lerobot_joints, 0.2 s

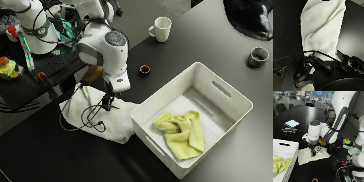R joints 15 23 -6 -142 -22 164 3, 464 69 69, 4 -14 -99, -47 87 -14, 88. Camera 1005 -240 1101, -43 34 -84, 63 78 0
{"j1.pos": 15.4, "j2.pos": 22.6, "j3.pos": -6.1, "j4.pos": -141.6, "j5.pos": -22.0, "j6.pos": 164.1, "j7.pos": 2.5, "grip.pos": 100}

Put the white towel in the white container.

{"j1.pos": 15.5, "j2.pos": 23.1, "j3.pos": -6.7, "j4.pos": -142.3, "j5.pos": -22.5, "j6.pos": 166.9, "j7.pos": 3.0, "grip.pos": 55}
